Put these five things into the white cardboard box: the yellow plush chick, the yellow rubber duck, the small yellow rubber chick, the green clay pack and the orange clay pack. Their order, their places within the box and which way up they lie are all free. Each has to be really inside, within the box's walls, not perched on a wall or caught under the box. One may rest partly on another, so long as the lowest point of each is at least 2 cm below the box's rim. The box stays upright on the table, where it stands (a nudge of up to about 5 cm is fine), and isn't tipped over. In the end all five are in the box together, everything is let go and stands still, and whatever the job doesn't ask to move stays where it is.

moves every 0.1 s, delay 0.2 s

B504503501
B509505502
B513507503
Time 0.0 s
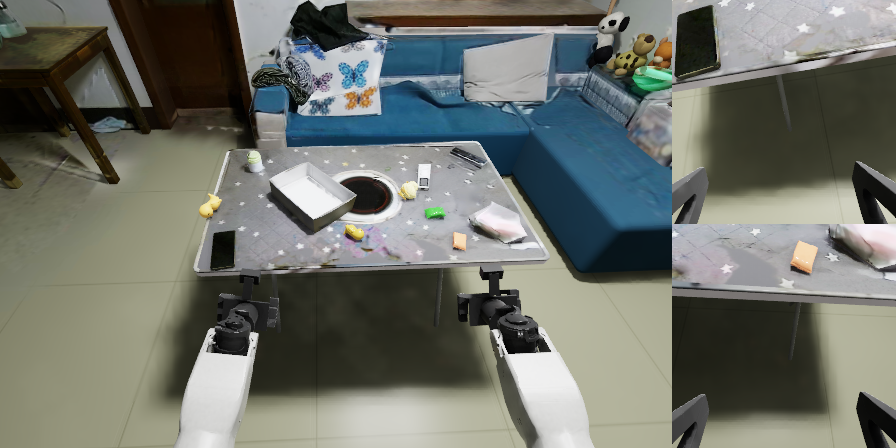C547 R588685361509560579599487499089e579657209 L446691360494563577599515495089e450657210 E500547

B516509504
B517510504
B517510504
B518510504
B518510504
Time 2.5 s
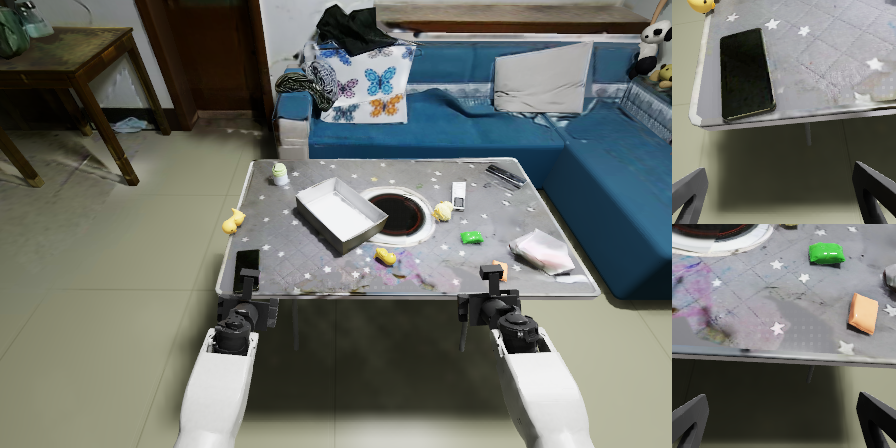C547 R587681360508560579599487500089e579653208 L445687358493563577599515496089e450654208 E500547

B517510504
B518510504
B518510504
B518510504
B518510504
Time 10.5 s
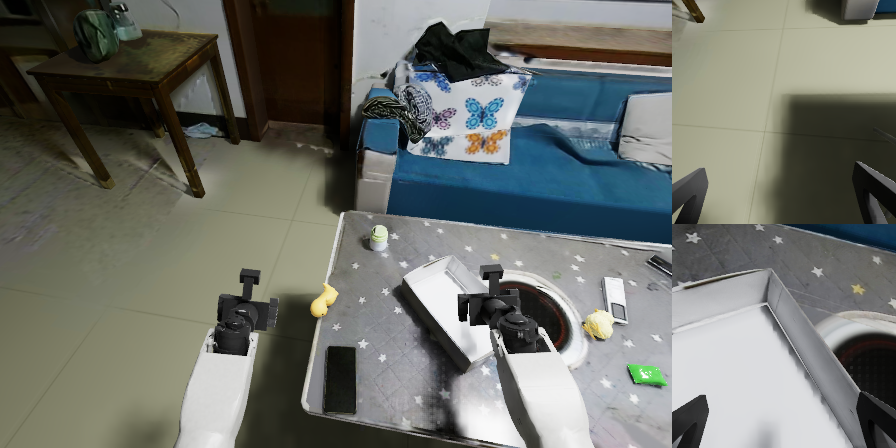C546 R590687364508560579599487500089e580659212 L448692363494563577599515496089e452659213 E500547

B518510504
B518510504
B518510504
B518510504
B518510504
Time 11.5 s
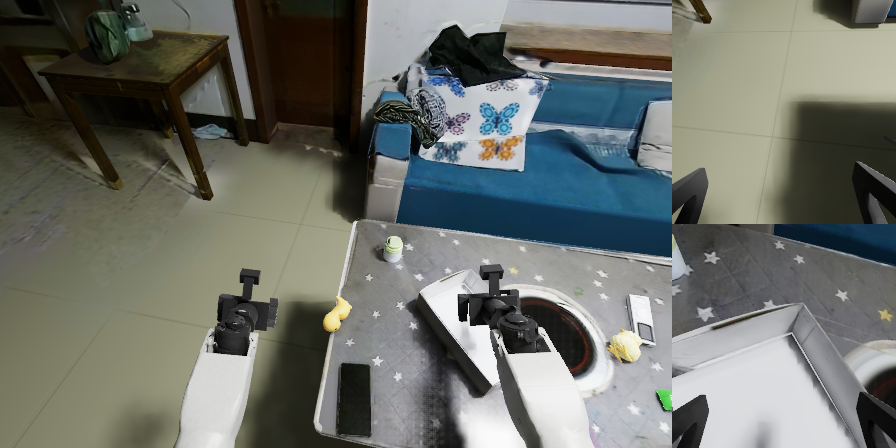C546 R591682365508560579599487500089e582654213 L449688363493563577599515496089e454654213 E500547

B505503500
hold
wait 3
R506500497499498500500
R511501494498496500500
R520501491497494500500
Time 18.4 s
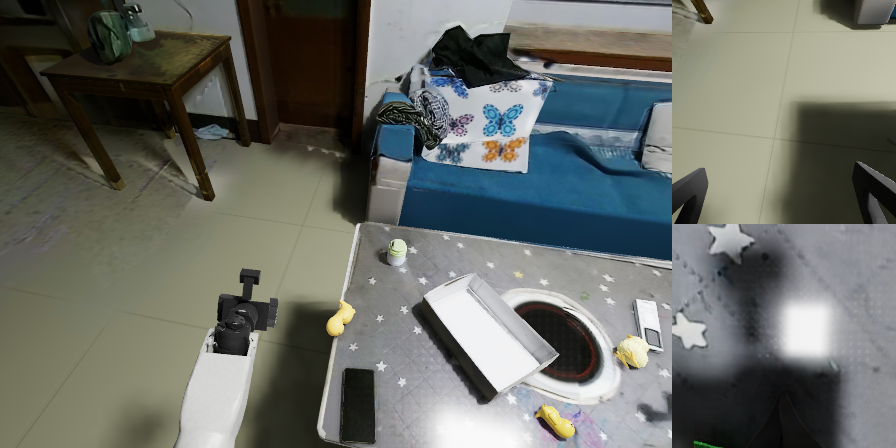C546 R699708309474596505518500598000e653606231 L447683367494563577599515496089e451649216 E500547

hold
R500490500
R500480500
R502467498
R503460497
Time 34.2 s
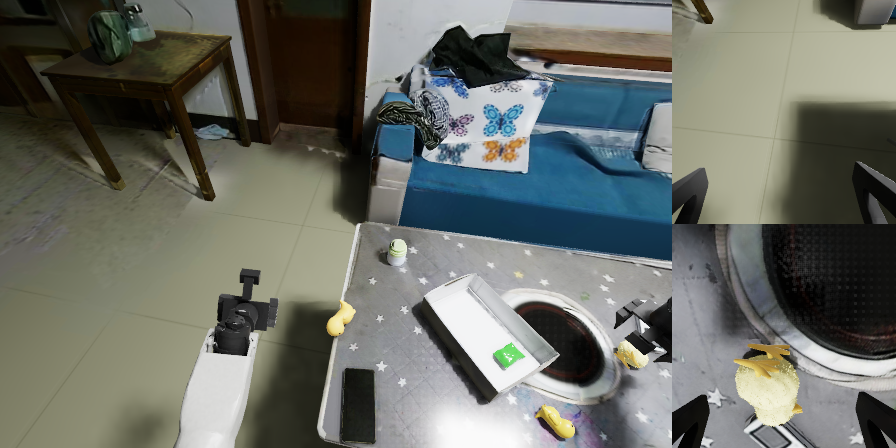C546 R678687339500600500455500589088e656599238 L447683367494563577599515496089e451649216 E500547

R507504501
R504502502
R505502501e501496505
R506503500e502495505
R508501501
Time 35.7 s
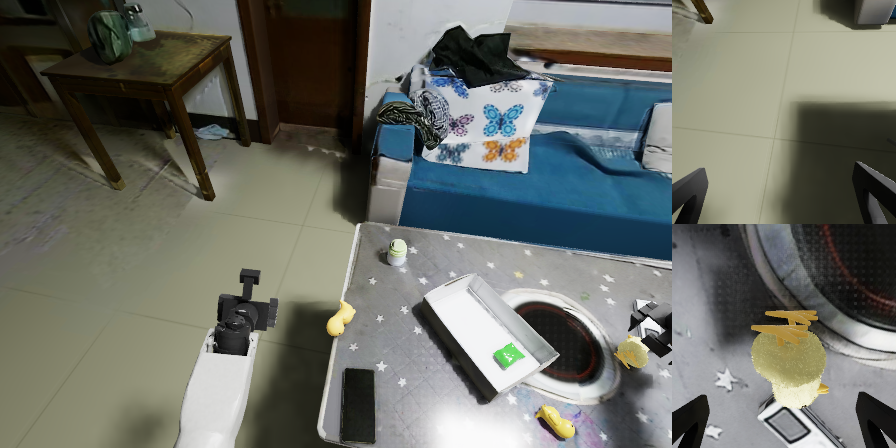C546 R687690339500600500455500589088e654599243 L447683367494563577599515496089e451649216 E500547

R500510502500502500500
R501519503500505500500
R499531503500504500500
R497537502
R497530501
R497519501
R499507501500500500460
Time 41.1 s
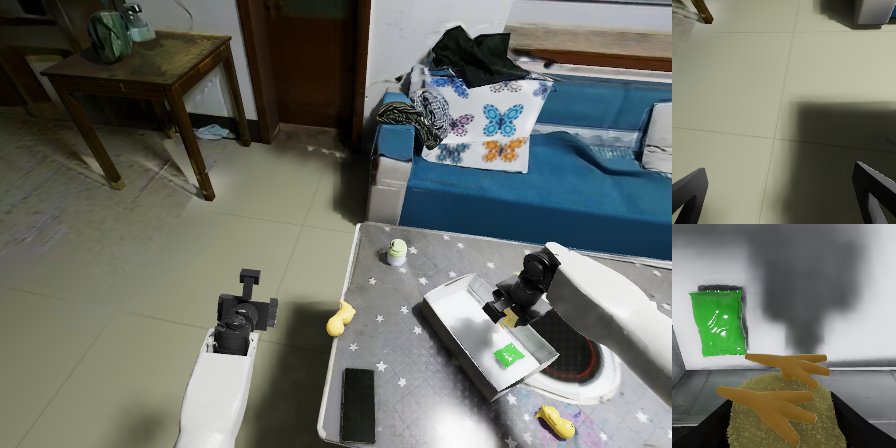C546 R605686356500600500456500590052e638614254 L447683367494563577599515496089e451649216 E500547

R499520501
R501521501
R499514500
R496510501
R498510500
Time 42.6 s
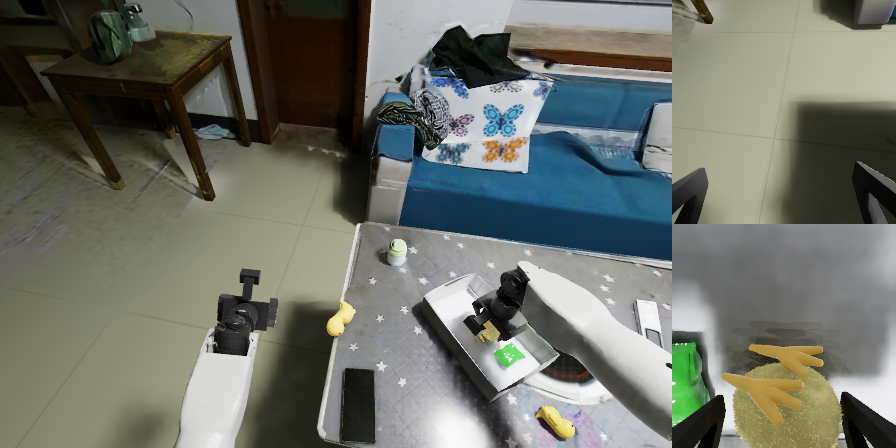C546 R601703356500600499456501590069e629620256 L447683367494563577599515496089e451649216 E500547

hold
R500486500
R500472500
R492457501501498500500
R487446505502497500500
R476460505501495500500
R467477506501495501500
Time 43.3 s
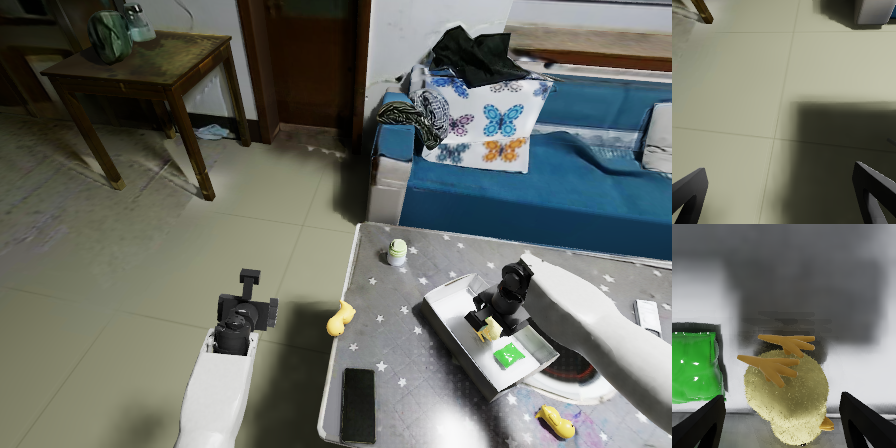C546 R599693356501600498453502588069e631618256 L447683367494563577599515496089e451649216 E500547

R460491504500495501505
R457500500499494500505
R459501501500494500500e486502514
R460498503500494501500e487500516
R463494507501494501500
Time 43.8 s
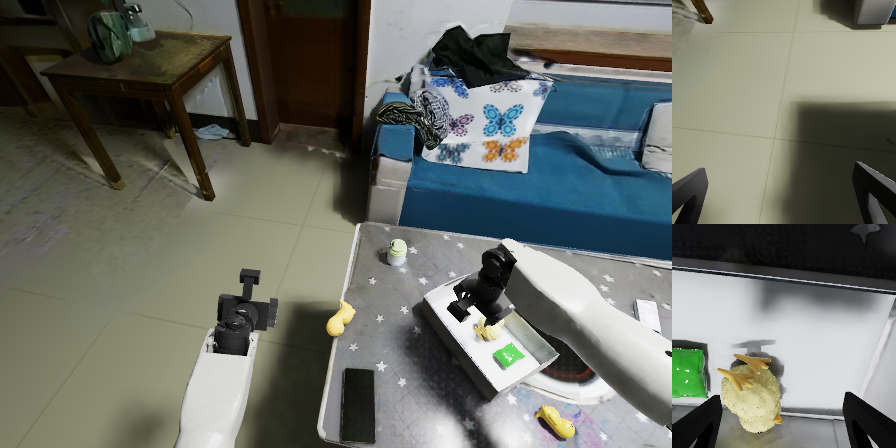C546 R584686357501600499446502584073e628618261 L447683367494563577599515496089e451649216 E500547

R463494508501495501500
R460497505500495500500
R458500502500494500500
R459500503500494500506e482499517
R462500503500494500506e483497517
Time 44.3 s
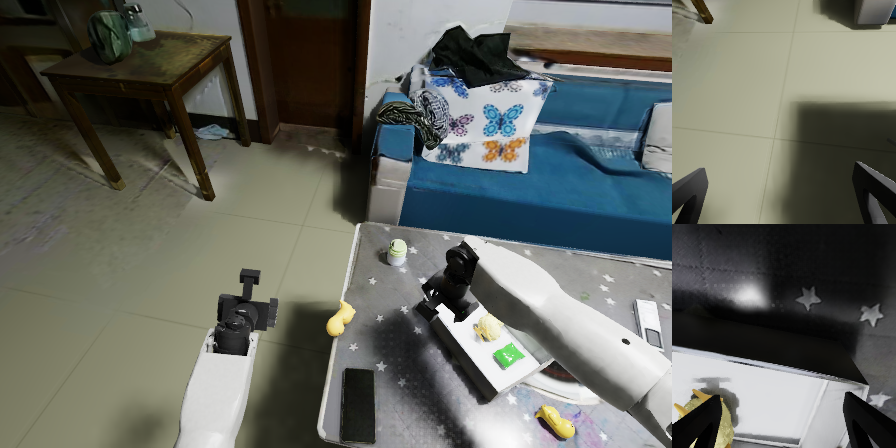C546 R567684359500600500438500579073e621619267 L447683367494563577599515496089e451649216 E500547

R464496507501494501505
R463494509501495501500
R460497505500494501500
R458500502500494500500
R459499503500494500500
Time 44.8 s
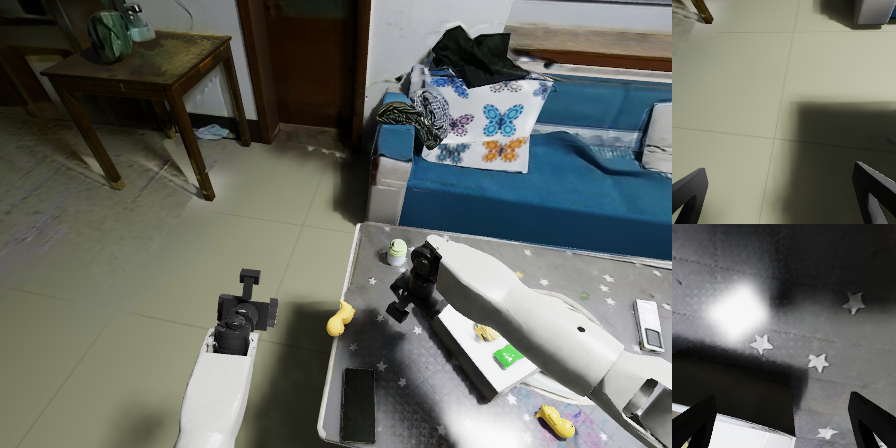C546 R547685361500600500430500571079e611620275 L447683367494563577599515496089e451649216 E500547

R461499503500494500500e478495518
R461498504500494500505e478493519
R462495507501495501505
R461496508501495501500
R460499505500494501500
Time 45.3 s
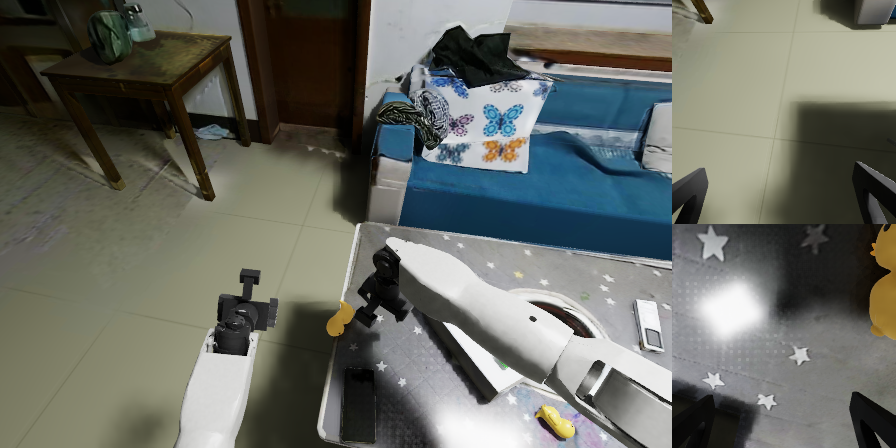C546 R529687361501600499423502563082e599620281 L447683367494563577599515496089e451649216 E500547

R474501501499496500500
R478501501500497500500
R480504502500497500500e486495509
R481504504500497500500e486494510
R486499504
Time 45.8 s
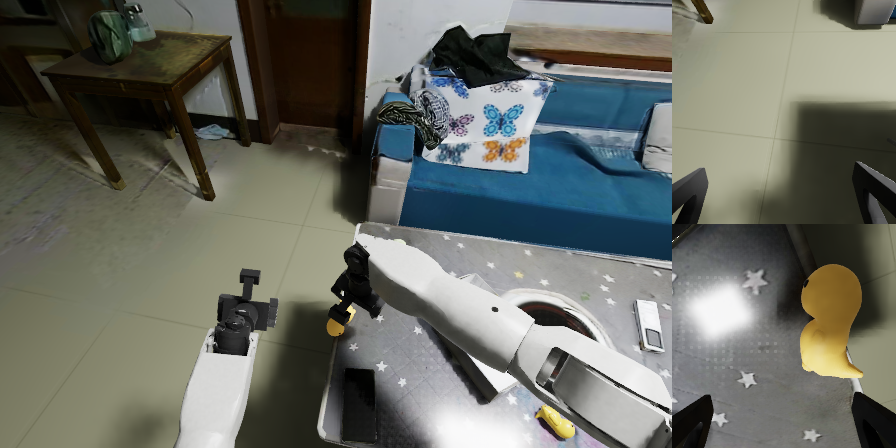C546 R514687363500600499418501558084e588619286 L447683367494563577599515496089e451649216 E500547

R487498503501498501500
R488501501
R489502500500498500500
R489503500
R491501501
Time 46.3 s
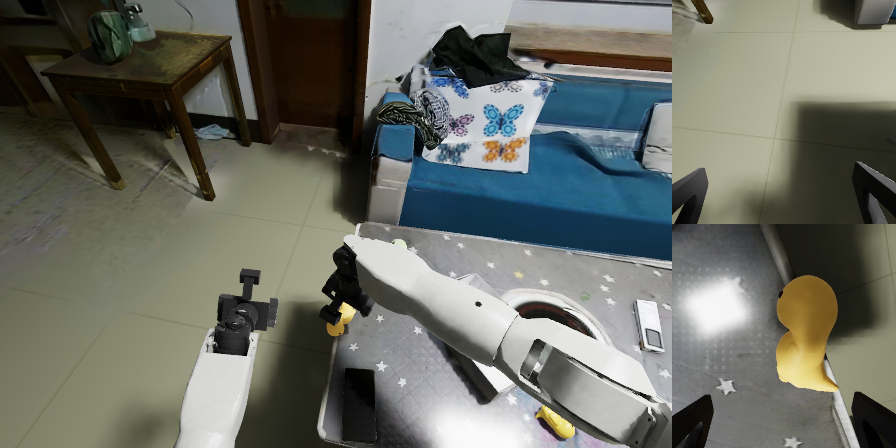C546 R508689364500600499416501555084e584618289 L447683367494563577599515496089e451649216 E500547

R493501502500499500500
R493501502
R492502502
R494500501
R496499500e501496504
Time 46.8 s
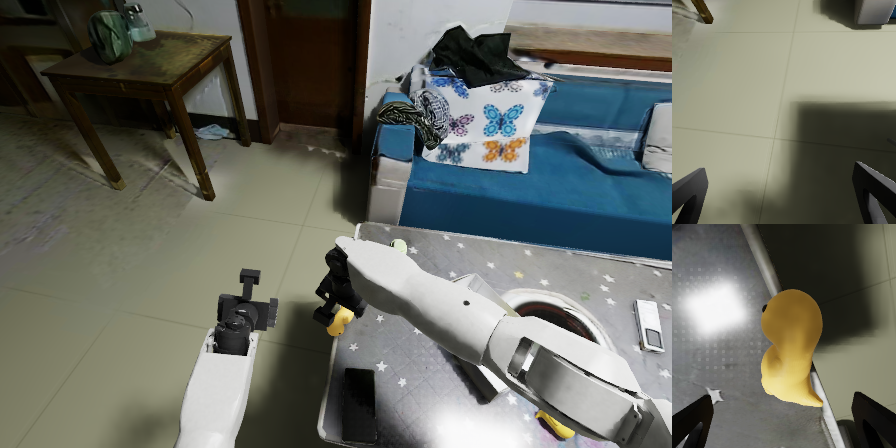C546 R505690364500600499416501554084e580618289 L447683367494563577599515496089e451649216 E500547

R500499501e503496504
R501498502
R501498503
R501499502
hold
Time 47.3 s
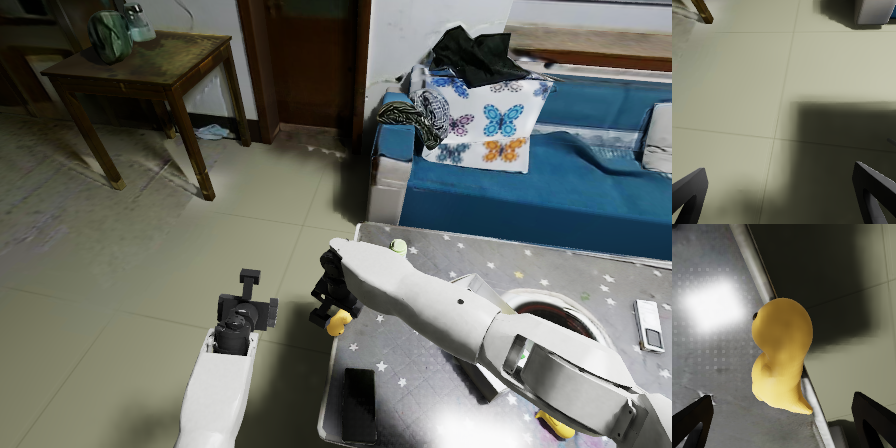C546 R503691364501600499415501552084e579617290 L447683367494563577599515496089e451649216 E500547

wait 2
R503512500500502500500
R505525500500505500500
R504535499500505500500
R501541495
R496532493
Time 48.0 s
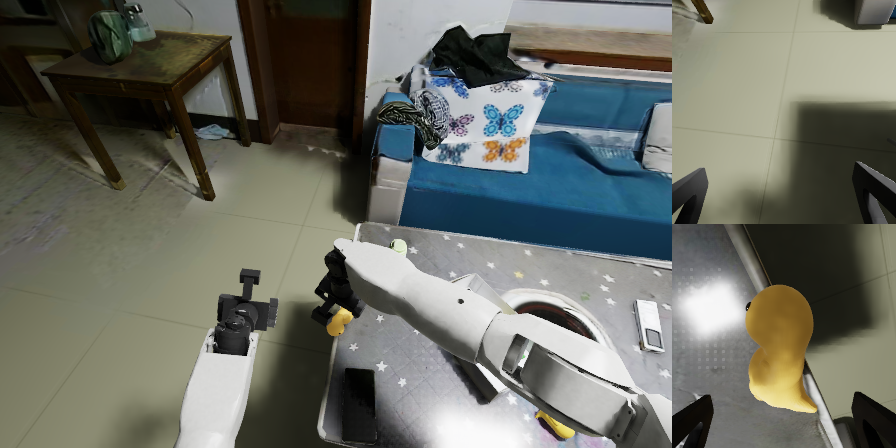C546 R505695366500600500418499557084e578617290 L447683367494563577599515496089e451649216 E500547

R494521494
R497509497499499500460
R497502499500498500460
R497499499500499500460
R498499500500499500460
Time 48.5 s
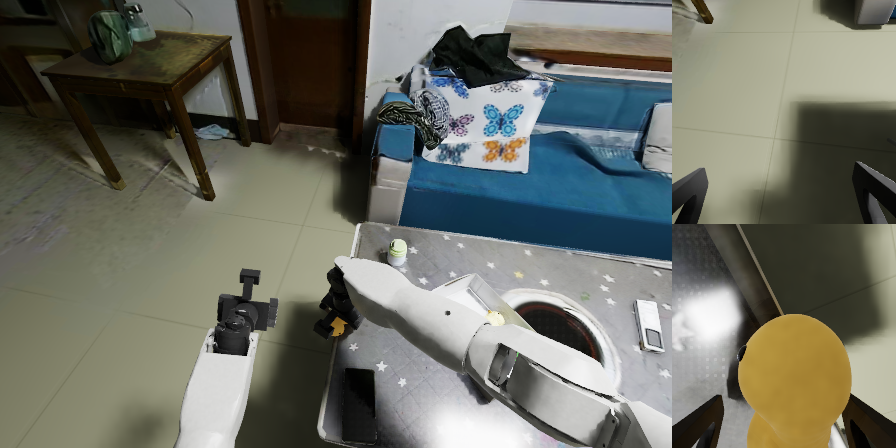C546 R505707364500600499419501558060e574620288 L447683367494563577599515496089e451649216 E500547

R498500500500499500463
R498499500500499500463
R498499500500499500463
R499477500
R500456500
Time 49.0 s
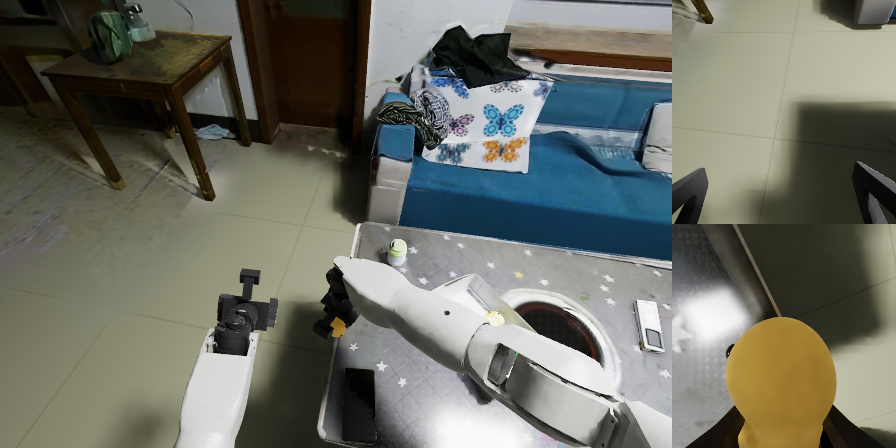C546 R505707364500600499418500557038e574620288 L447683367494563577599515496089e451649216 E500547

R499439502
R502435506
R504460504
R503486502
R503502499
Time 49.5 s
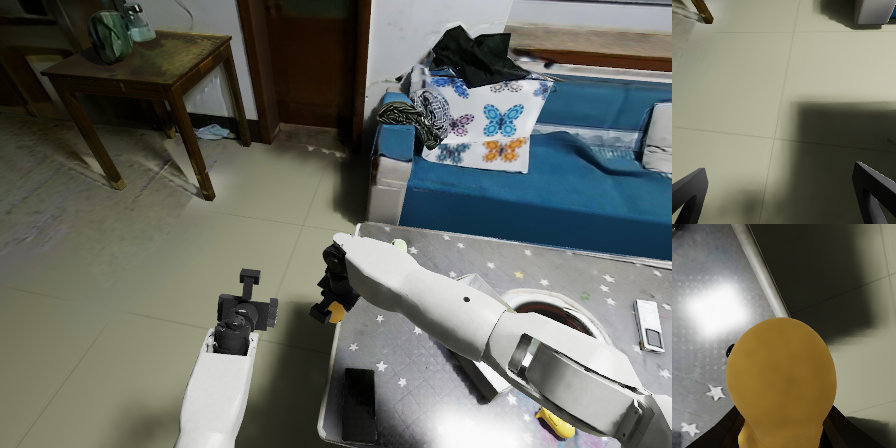C546 R504685365500600500417500556038e580617290 L447683367494563577599515496089e451649216 E500547

R502506495
R501504497
hold
hold
hold
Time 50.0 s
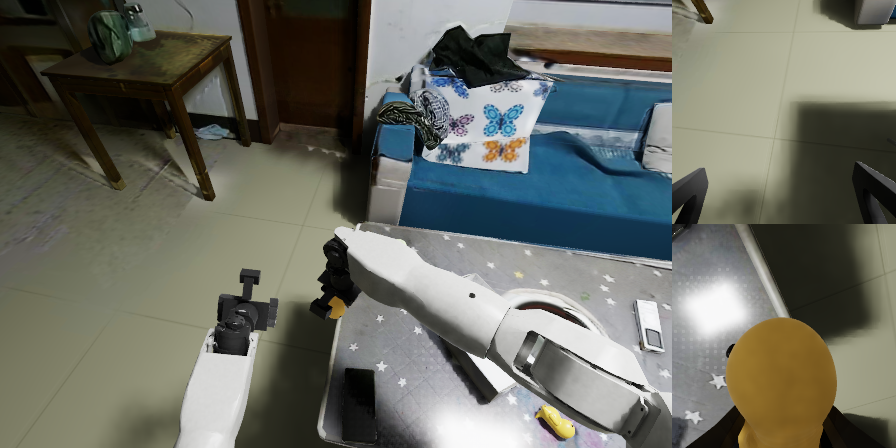C546 R504683365500600500417500556038e582616291 L447683367494563577599515496089e451649216 E500547

hold
R508499501500502500490
R516500501500503500490
R529501502500505499490
R537501503500506499490
R539500504500507500490
R541501503500507500490
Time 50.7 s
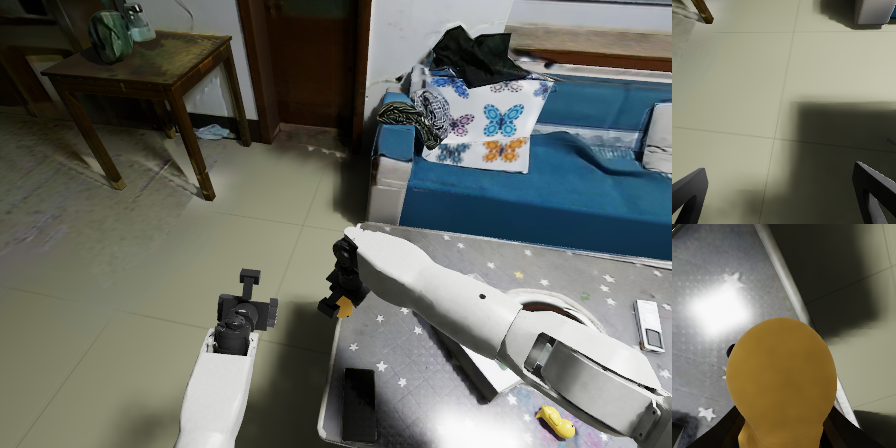C546 R511684365500600500420501561037e586616290 L447683367494563577599515496089e451649216 E500547

R541501502500506500490e532494495
R541501502500506499490e531492496
R542500504500507499490
R541497506501507500490
R539497505501506500490
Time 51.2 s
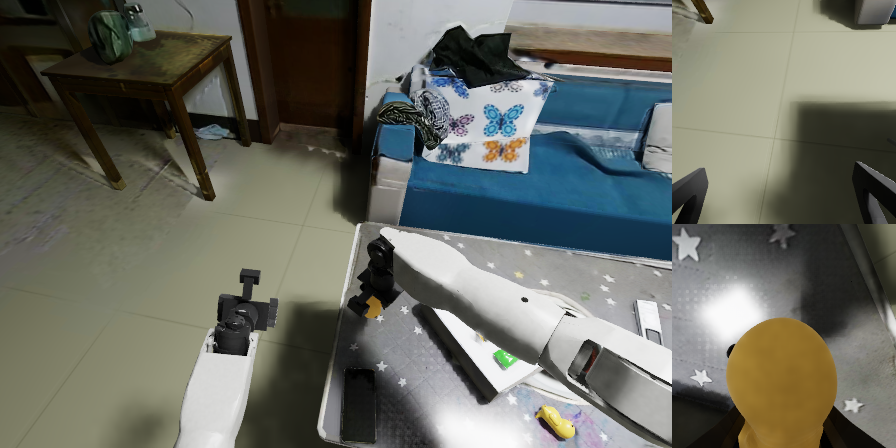C546 R527685365501600498427502568037e599615287 L447683367494563577599515496089e451649216 E500547

R540500503500506500490
R540502501500507500490
R540501502500507500490
R540501503500507500490
R540500504500507500490
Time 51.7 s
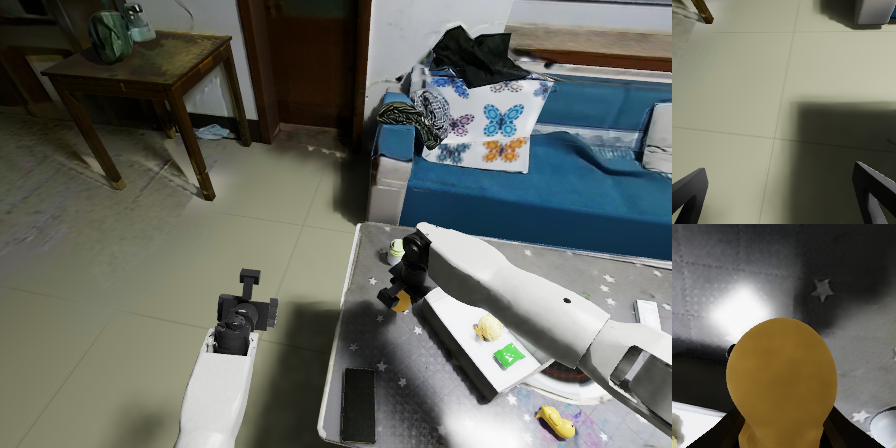C546 R548684368500600499436501577037e611613283 L447683367494563577599515496089e451649216 E500547

R540500503500507499490
R540500502500506499490
R540502503500506500490e521491492
R540503503500507500490
R541505503500507499490
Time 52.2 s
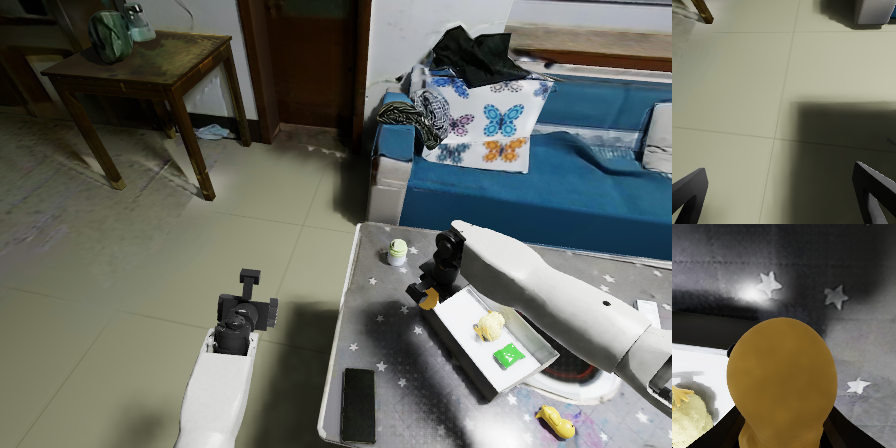C546 R564684369501600499444501583037e620611279 L447683367494563577599515496089e451649216 E500547

R540507503500507499490
R537514503500505500490
R534522501500504500490
R520516499
R509518498
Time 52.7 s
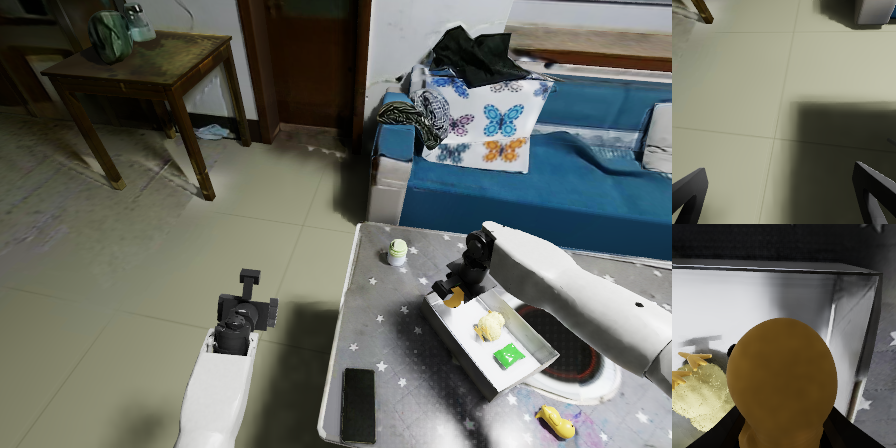C546 R583687371500600500454500589037e626608275 L447683367494563577599515496089e451649216 E500547

R503521500
R501521502
R499514499
R499512498
R500511500
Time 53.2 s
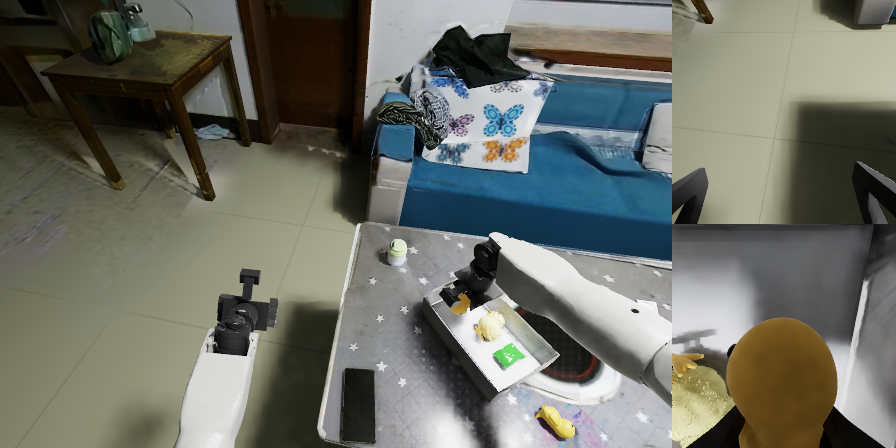C546 R588696371500600500456500590037e625610274 L447683367494563577599515496089e451649216 E500547

R499511501
R498510499
R498509499
R499509499500499500519
R500509500500499500519
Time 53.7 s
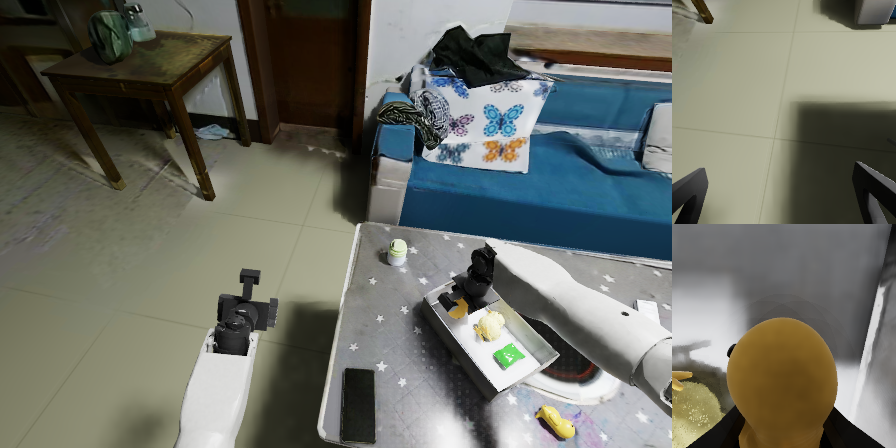C546 R588701370500600500456500590037e623612274 L447683367494563577599515496089e451649216 E500547

R499509499500499500518
R499506499
R499504499
R499502500
hold
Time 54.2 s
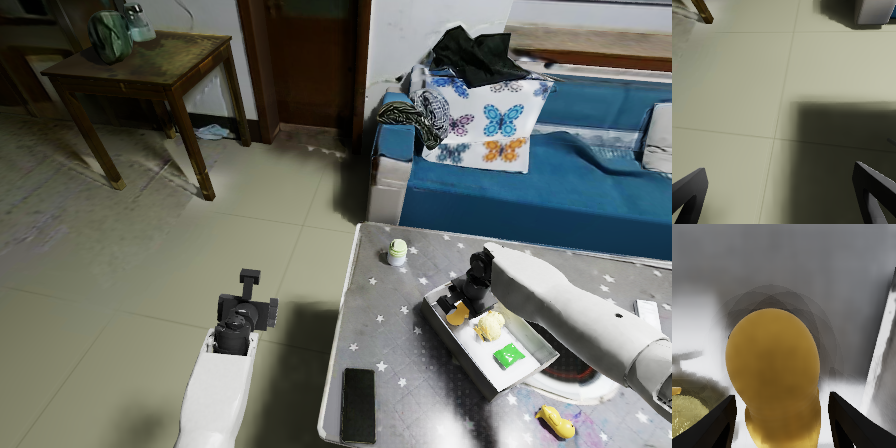C546 R588704370499600500456500590055e622612275 L447683367494563577599515496089e451649216 E500547

hold
R499487500
R499472500
R504455496500503500500
R513444497500508501500
R524456490500513502500
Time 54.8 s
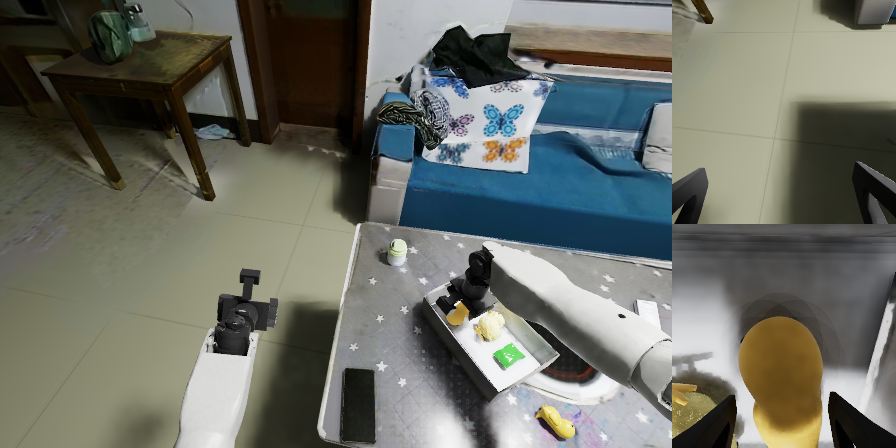C546 R587700369500600499455501589055e624612273 L447683367494563577599515496089e451649216 E500547

R530474483500516502500
R533493473498517502500
R533504467497517503500
R531504469497517503506
R532502472499517503506
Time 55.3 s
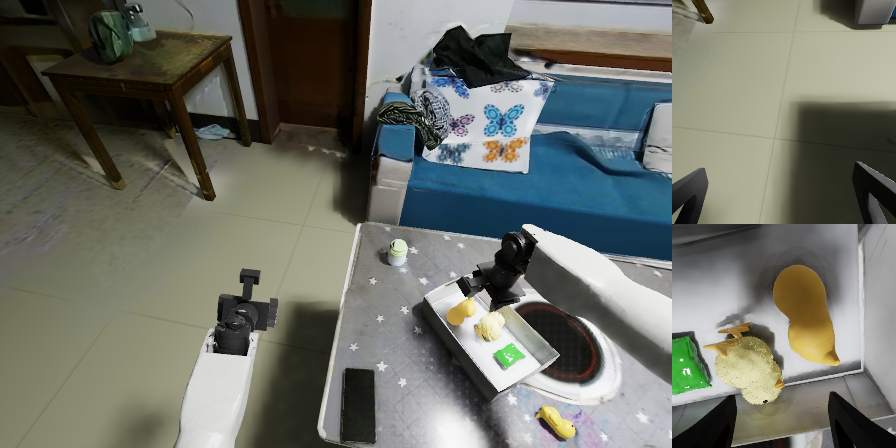C546 R596683363495600500478499598055e638606265 L447683367494563577599515496089e451649216 E500547

R530501474500516503505
R531501473499516503500
R532503470498517503500
R532503471499517503500
R531503471500517502500
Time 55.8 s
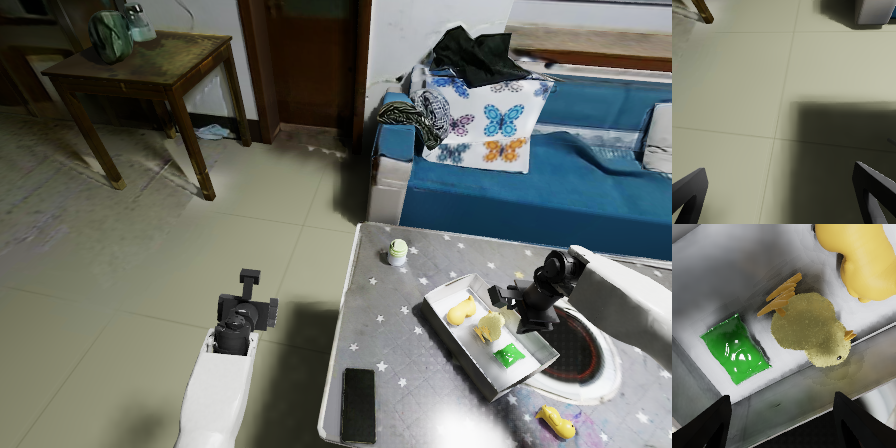C546 R610684351488599501508500600061e648603251 L447683367494563577599515496089e451649216 E500547

R532503471500517502500
R530503470499516503505
R531504469499516503505
R531503470500516502505
R531503469500517502500
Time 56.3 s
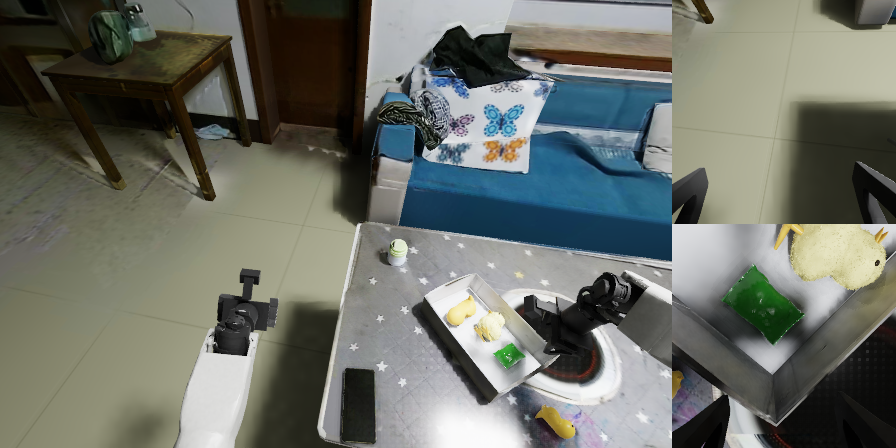C546 R624684339483598507537500593064e657598235 L447683367494563577599515496089e451649216 E500547

R531504468500517502500e513485466
R531504468500517503500e512484465
R532504466501519503500e513480464
R534505462501521503500e514475463
R540504459501523503505e515469462
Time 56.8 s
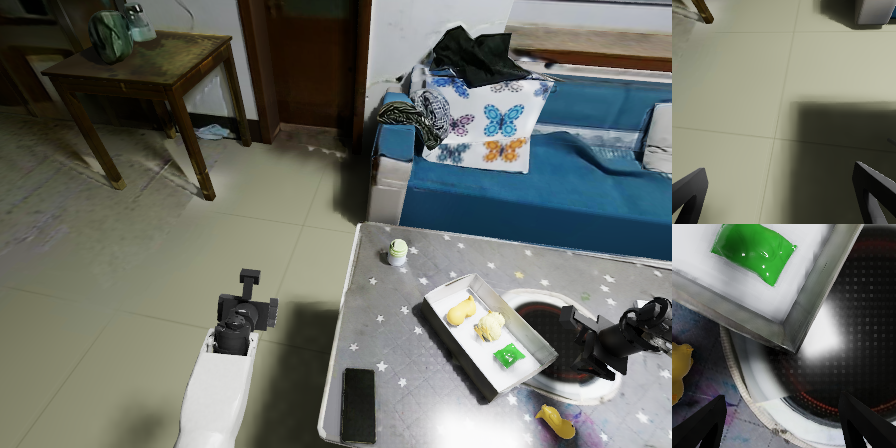C546 R635684331482597513557499582067e663592224 L447683367494563577599515496089e451649216 E500547

R544503458502525503505e516465461
R547503455502528503505e516462459
R550503451503530503500e514461456
R554503448503533504500e511464450
R559503444504535504500e506472441
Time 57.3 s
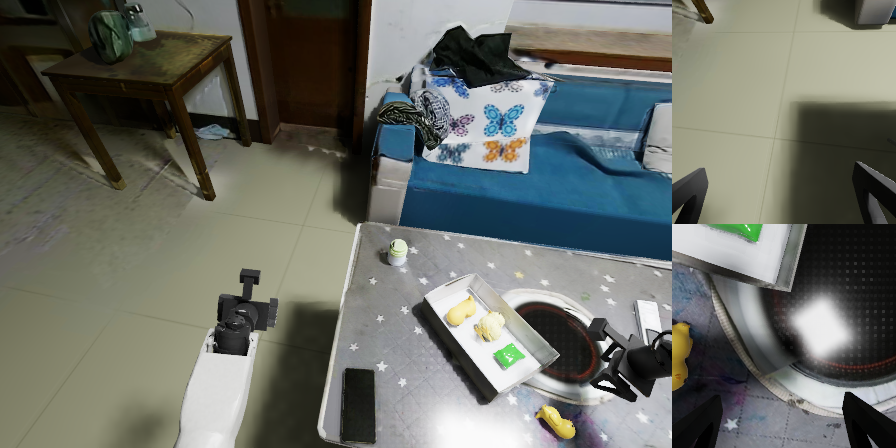C546 R645685322482596520573499568073e666586213 L447683367494563577599515496089e451649216 E500547

R553502450503532503500e504477447
R558502446504535503500e497487436
R552502451503531502500e496491441
R557501447504534502500e488502431
R550503450503529502505e487505437
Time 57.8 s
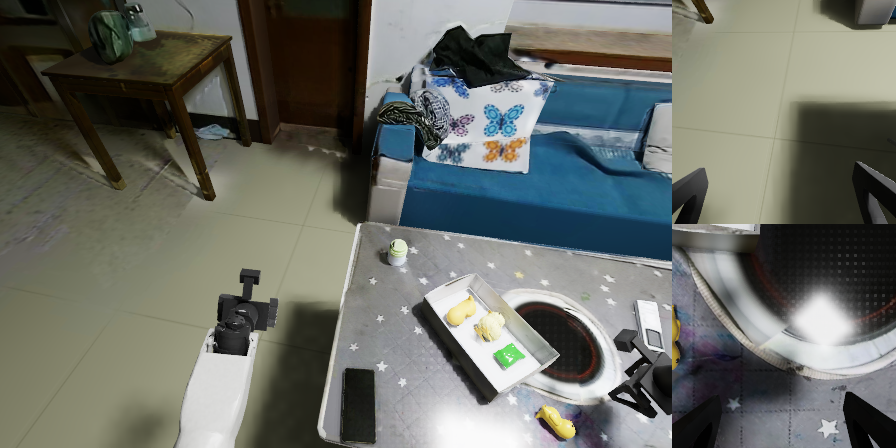C546 R653685315484595526584499555073e667582205 L447683367494563577599515496089e451649216 E500547

R555503445503532502505e479514430
R559503441503533502500e472521425
R549504448502528502500e474521436
R547506447502527502500e469524438
R542508449502525502500e466527444
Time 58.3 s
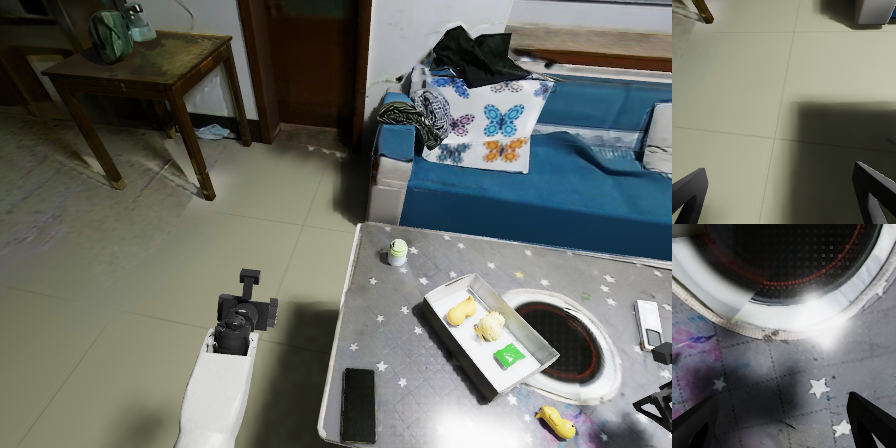C546 R662684309488593534593499536078e664585193 L447683367494563577599515496089e451649216 E500547

R536507455503524502500e465528452
R534505461503523502500e464528460
R532503465504522501505e465527467
R529504468504520501505e466526473
R526505470504519501505
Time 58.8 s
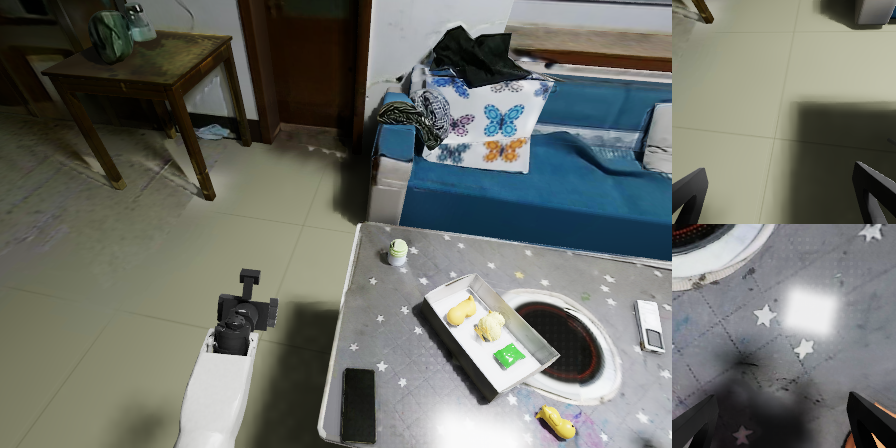C546 R680685291501592540600499501078e651595172 L447683367494563577599515496089e451649216 E500547

R525505474503518501500
R515503486502511501500
R512504488502509501500
R515503489503509500500
R517503488503510499500
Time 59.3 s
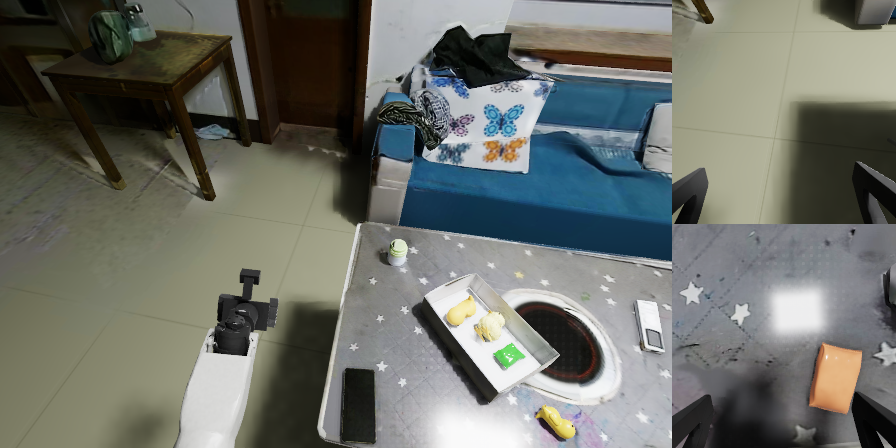C546 R693687278514589543596499471084e637606162 L447683367494563577599515496089e451649216 E500547

R508504492502507500500e486513499
R506503494501505501500e488511500
R507501496502505500500
R509502495501505500500
R507502495501505500500
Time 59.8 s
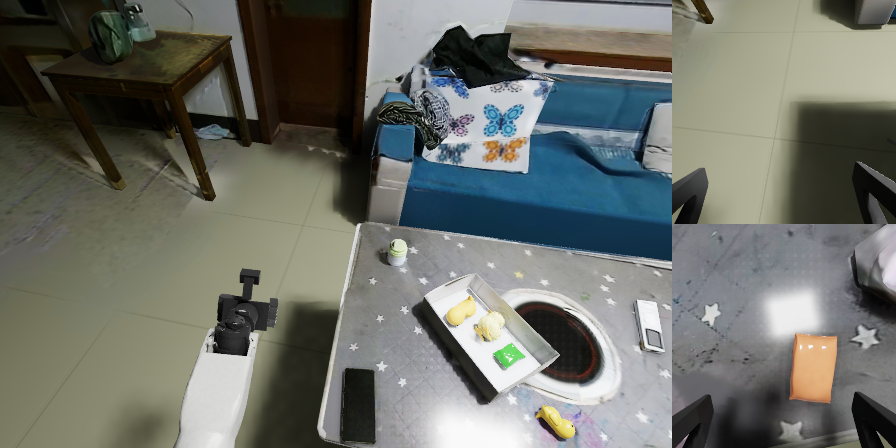C546 R698688274519588544591500460084e631611161 L447683367494563577599515496089e451649216 E500547

R506502495501504500500
R505502496
R506502496500502500500
R507502496
R505500498
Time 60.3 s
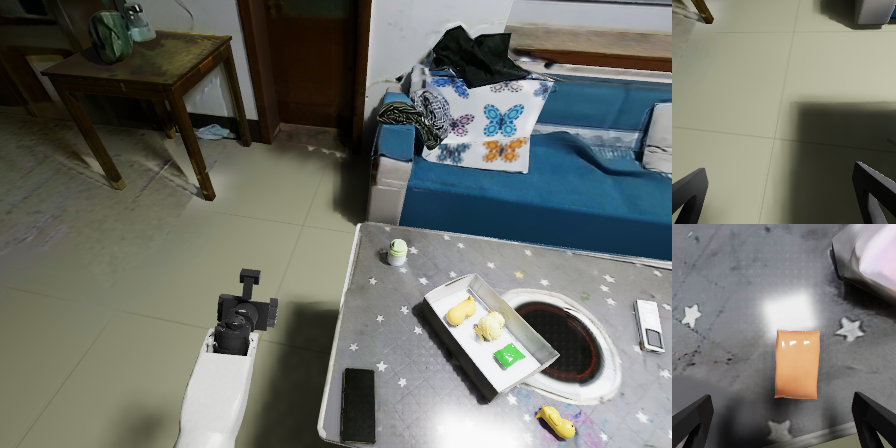C546 R701689271522587544589500455084e629613162 L447683367494563577599515496089e451649216 E500547

R502499500
R501498501
R501498501
R501498501
R501498501
R501498501
hold
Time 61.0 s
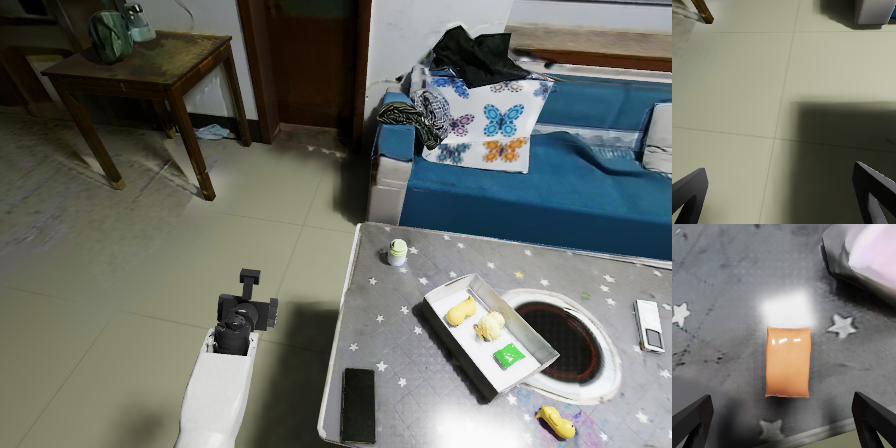C546 R702690270523587543588500453084e629613162 L447683367494563577599515496089e451649216 E500547

hold
R501506502501501500500
R502511503
R502519505
R501525505499501500500
R504530508
R506532511
